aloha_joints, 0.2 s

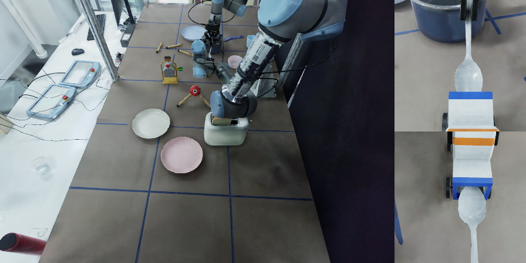R joints 26 -87 125 -78 106 -2, 306 -263 133, 6 14 -99, 97 -25 3, 10. L joints -26 -137 -74 -141 -123 15, 348 -106 95, -16 -60 -78, -97 26 0, 48. Camera 371 1121 1008, 1 -57 -82, -100 -4 1
[-0.449, -2.390, -1.300, -2.468, -2.151, 0.255, 0.54, 0.451, -1.520, 2.189, -1.355, 1.858, -0.038, 0.11]

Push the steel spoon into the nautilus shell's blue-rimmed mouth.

[-0.449, -2.390, -1.300, -2.468, -2.151, 0.255, 0.09, 0.443, -1.474, 2.160, -1.368, 1.851, -0.030, 0.00]
